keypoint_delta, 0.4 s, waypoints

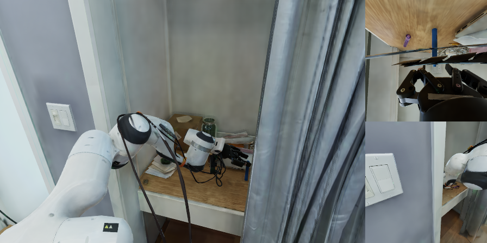R 317 639 880, 91 40 -8, 9 1 100, 66. Camera 761, -1 42 91, 100 2 0

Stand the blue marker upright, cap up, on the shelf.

R503431496484529481486528524
